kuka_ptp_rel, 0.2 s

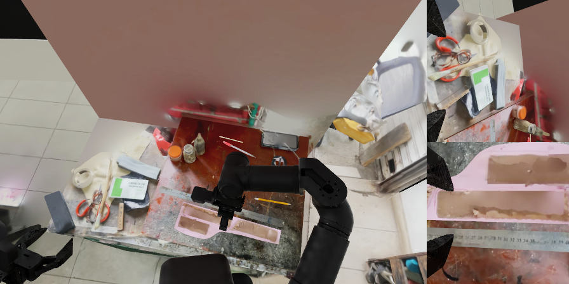R joints -110 -31 110 -112 -120 72 -20, 324 -107 13, -2 0 -100, 95 -31 -2, 64. L joints 23 25 71 -152 -4 75 -94, 274 440 170, 76 -31 -57, -38 -93 0, 95. Camera 79 -38 1092, 48 -3 -88, -6 -100 0

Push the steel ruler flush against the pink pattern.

R: PTP_REL {A1 1.54, A2 3.88, A3 -1.70, A4 7.04, A5 4.69, A6 1.78, A7 6.78}
R: GRIP(65.4)
